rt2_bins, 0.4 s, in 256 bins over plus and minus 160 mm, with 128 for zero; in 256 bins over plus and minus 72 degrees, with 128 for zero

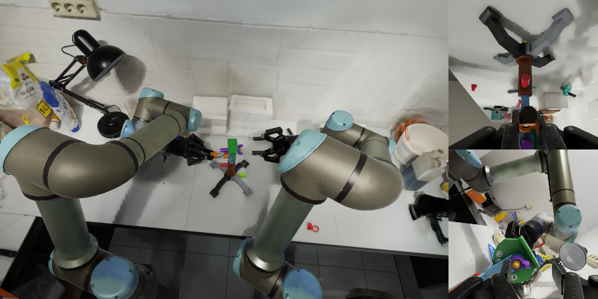R 467 -134 252, -10 99 1, 51 4 86, 53. L 449 34 202, 8 -86 -50, 99 10 -1, 22. Camera -96 -38 1053, 56 2 -83, 6 -100 2

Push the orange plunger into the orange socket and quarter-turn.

0 128 128 128 128 128 128 103 128 125 128 128 128 128 254
